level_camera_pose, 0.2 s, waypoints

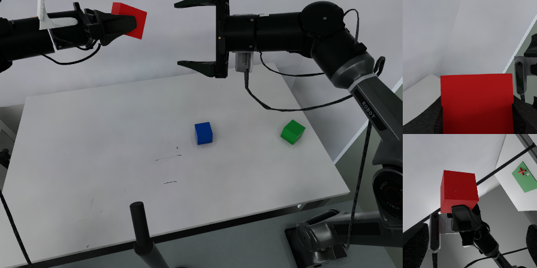R -33 264 409, -96 16 22, 2 84 -54, 93. L -144 264 450, 84 16 52, 54 -36 -76, 47. Camera 700, 0 81 59, 100 1 0
R492566352404516522502584446093 L464566362584516552554464424047

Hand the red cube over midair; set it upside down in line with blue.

R498573357409529530508583444094 L459573366580527553559473424002
